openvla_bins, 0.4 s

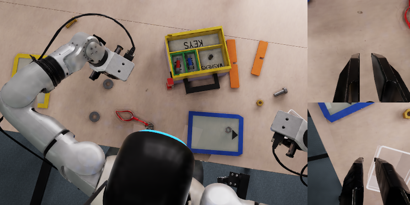R 328 88 819, -24 7 97, 45 -87 18, 15. L -92 -77 877, 39 31 87, -49 87 -9, 14. Camera 920, 0 -18 -98

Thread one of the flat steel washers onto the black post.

128 128 128 128 128 128 47 100 134 133 107 142 93 47
